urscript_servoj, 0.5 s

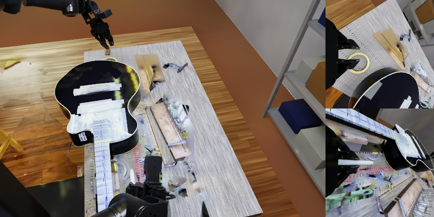R joints -49 -46 73 -74 -32 20 71, 426 -182 26, -26 66 -71, 92 -4 -39, 15. L joints -48 83 -75 -62 44 4 -58, 405 609 99, 35 -35 -87, -71 -71 0, 30. Camera 440 -581 855, 14 66 -74, 98 -21 0
servoj([-0.8471, -0.7954, 1.2665, -1.2856, -0.5583, 0.3536, 1.2345]) # right
rq_move(220) # right
servoj([-0.8429, 1.4563, -1.3076, -1.0751, 0.7736, 0.0763, -1.0113]) # left
rq_move(185) # left

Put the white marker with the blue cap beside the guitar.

servoj([-0.8467, -0.7967, 1.2666, -1.2832, -0.5596, 0.3537, 1.2364]) # right
rq_move(184) # right
rq_move(184) # left
